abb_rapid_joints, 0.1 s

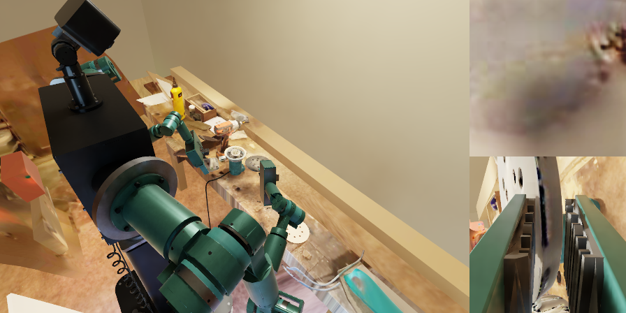R joints -82 80 77 -100 49 49 51, 465 -35 159, 45 79 -42, -21 -36 -91, 11. L joints 72 97 -55 -110 4 110 -24, 323 211 83, 30 -15 -94, -43 -91 1, 80. Camera -57 -586 894, 43 62 -65, 82 -57 0
T_ROB_R: MoveAbsJ [-82.0,80.2,77.3,-99.8,49.2,49.1,50.7], vmax, fine, tool0;
T_ROB_R: g_MoveTo 11.5;
T_ROB_L: MoveAbsJ [71.9,97.5,-55.3,-110.0,3.7,110.4,-24.0], vmax, fine, tool0;
T_ROB_L: g_MoveTo 79.9;

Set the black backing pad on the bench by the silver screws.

T_ROB_R: MoveAbsJ [-82.1,73.6,79.8,-99.8,55.0,51.9,49.9], vmax, fine, tool0;
T_ROB_R: g_MoveTo 6.4;
T_ROB_L: MoveAbsJ [71.7,97.6,-55.3,-111.1,3.9,111.5,-24.2], vmax, fine, tool0;
T_ROB_L: g_MoveTo 80.0;
